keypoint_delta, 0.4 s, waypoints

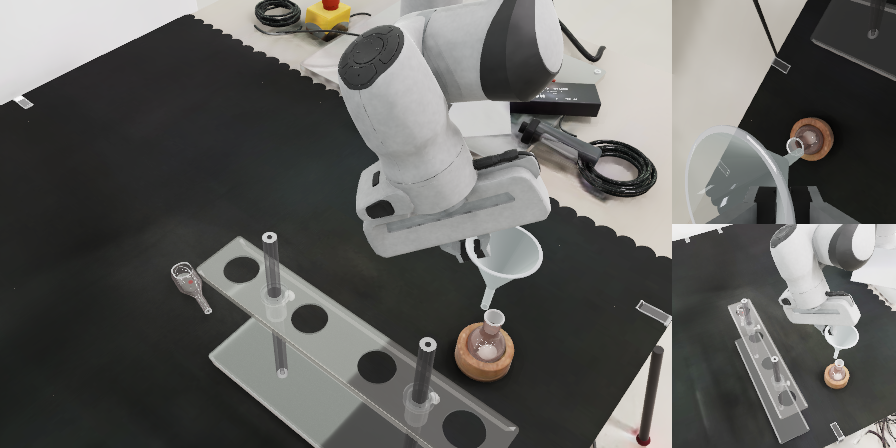R 158 590 520, 45 89 -5, -88 45 10, 8. Camera 813, 0 72 69, 100 0 0

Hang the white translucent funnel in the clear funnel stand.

R359438531494503521507496514
